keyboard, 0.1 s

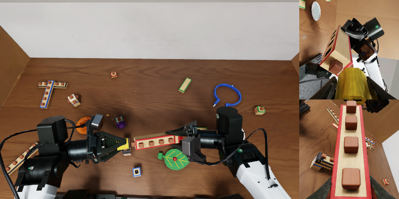R 55 529 153, -97 23 11, -5 -59 80, 31. L -90 480 121, 97 14 18, 13 -99 10, 29. Camera 754, -2 87 49, 100 2 0

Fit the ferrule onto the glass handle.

R> x31 L> x29
